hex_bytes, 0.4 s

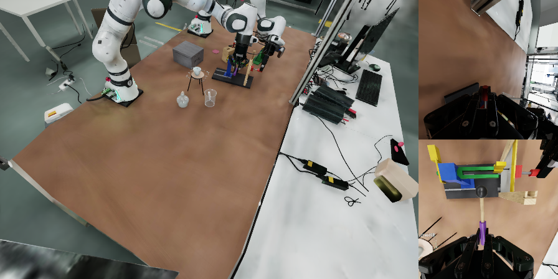R 219 707 1051, -5 99 -14, 94 0 -35, 16. L 413 749 1142, -31 65 -70, -23 -76 -61, 16. Camera 876, 5 81 58, 100 -7 0

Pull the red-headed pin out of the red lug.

6D17AFA04809889800FFF87E7FF7F5806800801FFF
